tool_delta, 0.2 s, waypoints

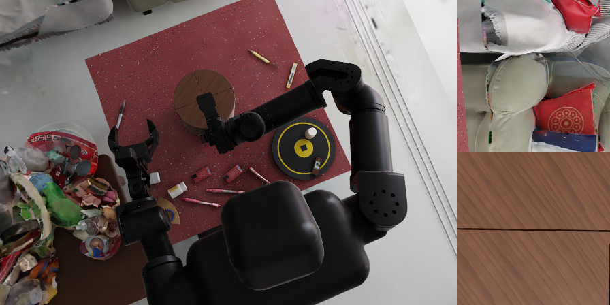R -40 1200 231, -9 97 22, 92 0 39, 72. L -295 1077 244, -21 27 94, 98 -1 22, 94. Camera 1349, 0 99 13, 100 0 0

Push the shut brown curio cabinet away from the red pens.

R495497499501500499488
